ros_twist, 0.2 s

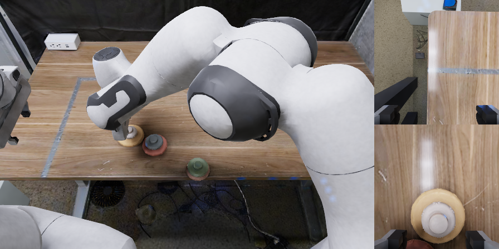R 460 245 82, 0 0 -100, 100 0 0, 57. L 342 487 224, 0 0 -100, 100 0 0, 77. Camera -98 54 781, 62 -1 -79, -2 -100 0

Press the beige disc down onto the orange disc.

right_twist: {linear: {x: 0.003, y: -0.002, z: -0.035}, angular: {x: 0.00, y: 0.00, z: 0.00}}
right_gripper: {position: 0.058}
left_twist: {linear: {x: 0.000, y: 0.000, z: 0.000}, angular: {x: 0.00, y: 0.00, z: 0.00}}
left_gripper: {position: 0.078}
